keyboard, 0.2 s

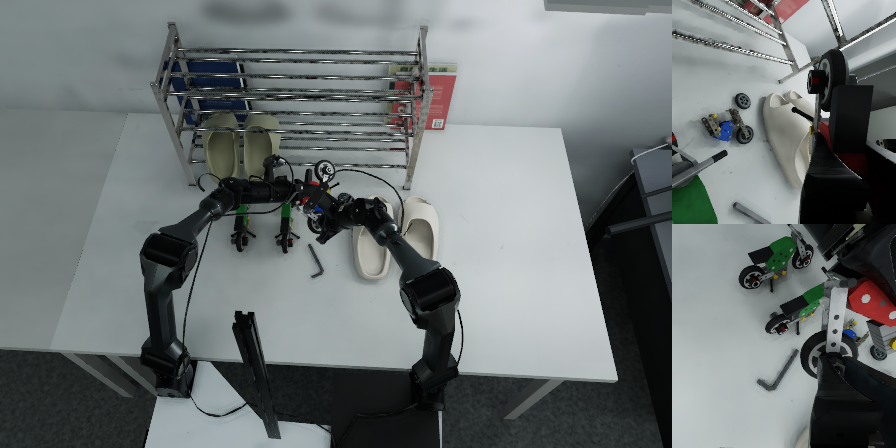R -51 1194 715, -47 79 38, 53 -9 84, 16. L -76 1174 796, 88 39 29, 48 -79 -39, 23. Camera 1351, -1 86 51, 100 1 0

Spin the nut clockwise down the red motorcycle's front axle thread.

R> k11 e18 j9 x3 L> x23
